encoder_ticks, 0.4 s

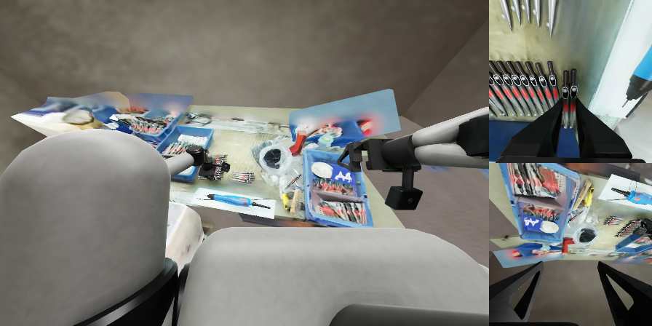R joints 49 77 110 -142 18 -67 -87, 320 -244 358, 56 3 -83, -1 100 2, 89. L joints -30 46 -45 -95 -31 26 -71, 511 239 38, 0 0 -100, -100 6 0, 20. Torso joints 640. Base. Camera 63 60 621, 69 0 -72, 0 -100 0
2610,2921,3301,429,2256,1281,1059,89,1706,2574,1533,971,1691,2347,1237,20,640,0,0,2048

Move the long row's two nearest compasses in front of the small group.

2610,2921,3301,429,2256,1281,1059,89,1702,2560,1522,968,1685,2368,1233,13,640,0,0,2048
